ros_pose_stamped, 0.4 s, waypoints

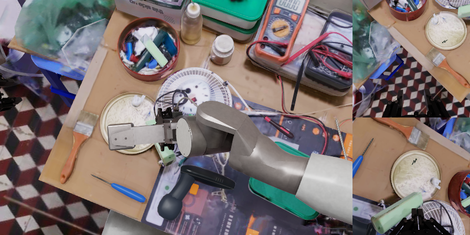R 322 132 112, 11 40 -91, 90 34 26, 2. L 291 441 173, 38 -37 -85, -71 -71 0, 37. Camera 132 26 1097, 22 7 -97, 31 -95 0
right_pose: {position: {x: 0.3222, y: 0.1317, z: 0.1124}, orientation: {x: -0.537, y: -0.816, z: -0.201, w: 0.067}}
right_gripper: {position: 0.0020}
left_pose: {position: {x: 0.2909, y: 0.4414, z: 0.1730}, orientation: {x: 0.887, y: -0.369, z: 0.256, w: 0.104}}
left_gripper: {position: 0.0369}

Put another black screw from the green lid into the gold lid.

right_pose: {position: {x: 0.3254, y: 0.2226, z: 0.0651}, orientation: {x: -0.542, y: -0.798, z: -0.250, w: 0.089}}
right_gripper: {position: 0.0000}
left_pose: {position: {x: 0.2909, y: 0.4414, z: 0.1731}, orientation: {x: 0.888, y: -0.369, z: 0.256, w: 0.104}}
left_gripper: {position: 0.0379}
